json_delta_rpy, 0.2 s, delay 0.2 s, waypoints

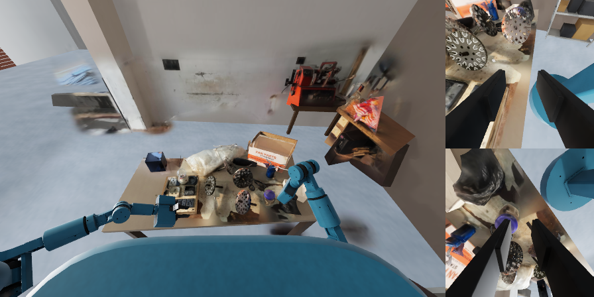R 438 -315 196, 8 10 -99, -76 65 0, 24. L 379 195 159, 18 -79 -58, -97 -23 1, 37. Base. Camera 60 1 936, 72 0 -70, -1 -100 0

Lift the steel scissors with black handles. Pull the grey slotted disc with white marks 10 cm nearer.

{"right": {"position": {"x": -0.3, "y": -0.4, "z": -0.4}, "rotation": {"roll": -0.3, "pitch": 0.1, "yaw": 0.2}, "grip": 0.33}, "left": {"position": {"x": -0.1, "y": 0.2, "z": -0.1}, "rotation": {"roll": 0.1, "pitch": 0.0, "yaw": 0.1}, "grip": 0.52}, "base": {"forward": 20.0, "left": -1.1, "turn_left": 0.0}}
